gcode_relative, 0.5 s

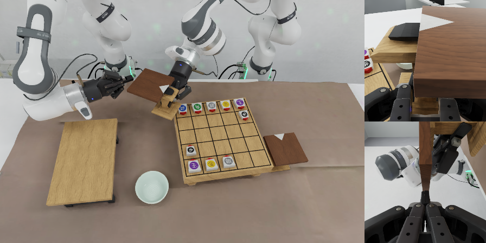R 421 -236 269, -44 90 3, -2 2 -100, 1. L 477 -102 201, 83 -41 -38, -44 -90 0, 27. Camera 1052 -54 873, -59 1 -81, 0 100 2

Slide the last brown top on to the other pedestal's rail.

T1 G91 G1 X9.4 Y18.6 Z0.1 A0.0 B0.0 C-0.2 S0.4
T2 G91 G1 X-0.2 Y-0.5 Z0.4 A0.0 B0.0 C0.0 S0.4
